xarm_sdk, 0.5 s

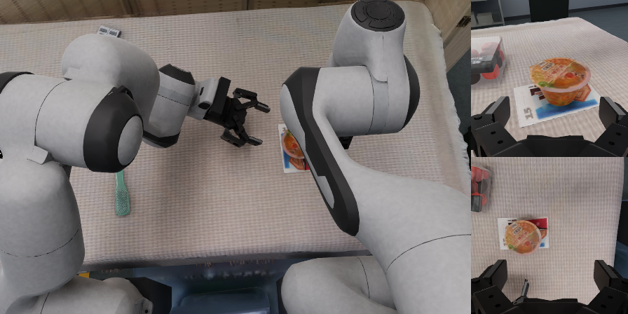R 322 -255 296, -3 -2 -100, -100 0 3, 85. L 422 -135 80, -26 -89 -37, -96 29 -2, 85. Camera -24 -49 1087, 34 -1 -94, -5 -100 -1
right.set_servo_cartesian([322.1, -255.2, 296.2, 178.0, -1.0, -90.2])
right.set_gripper_position(849)
left.set_servo_cartesian([421.6, -134.5, 80.0, -176.8, -68.4, -109.9])
left.set_gripper_position(848)

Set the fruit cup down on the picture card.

left.set_servo_cartesian([414.3, -127.1, 95.1, -180.5, -68.3, -106.3])
left.set_gripper_position(850)
